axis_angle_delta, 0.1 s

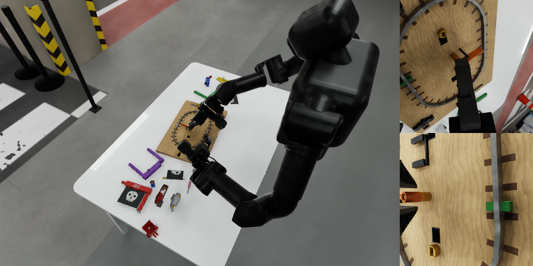R 535 4 51, 50 6 -86, -10 99 1, 20. L 433 94 85, 52 -74 -42, -45 -66 61, 100. Camera 49 745 1082, 31 -55 -78, -87 -50 0

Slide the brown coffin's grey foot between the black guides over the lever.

right position: -0.7 -0.1 1.1; gripper: 2.1
left position: 0.0 1.6 0.0; rotation: 0.78 0.45 0.44 2.3
